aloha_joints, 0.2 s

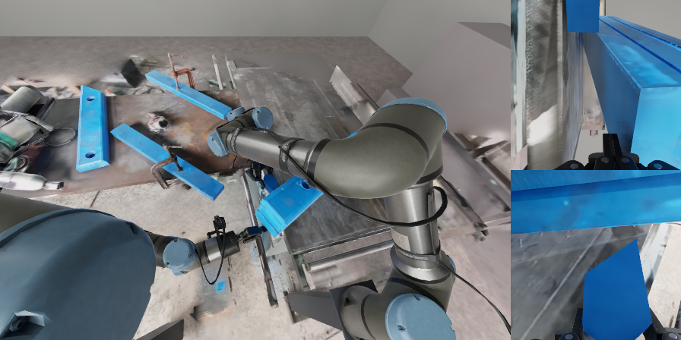R joints -55 -135 -75 -104 91 -178, 507 -180 25, -60 -37 -71, -52 85 0, 51. L joints -111 -125 -134 -97 -31 86, 303 -126 52, 20 -98 4, 1 4 100, 0. Camera 149 9 705, 52 -18 -84, -19 -98 9
[-1.935, -2.184, -2.344, -1.697, -0.548, 1.503, 0.00, -0.966, -2.361, -1.302, -1.810, 1.590, -3.102, 0.58]

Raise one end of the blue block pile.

[-1.937, -2.168, -2.343, -1.697, -0.551, 1.504, 0.00, -0.966, -2.361, -1.302, -1.810, 1.590, -3.102, 0.12]
